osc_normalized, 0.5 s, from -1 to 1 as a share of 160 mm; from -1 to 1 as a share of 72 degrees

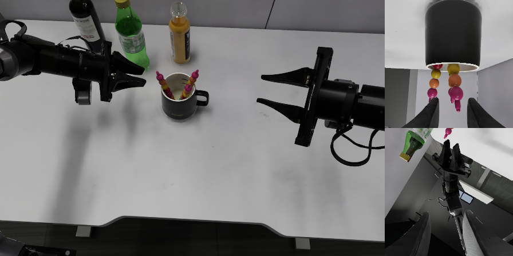R 288 -102 295, 36 87 -35, -84 14 -52, 30. L 400 149 148, 16 -87 -47, 98 19 -1, 26. Camera 18 0 703, 43 3 -90, 7 -100 0

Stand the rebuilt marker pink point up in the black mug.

done
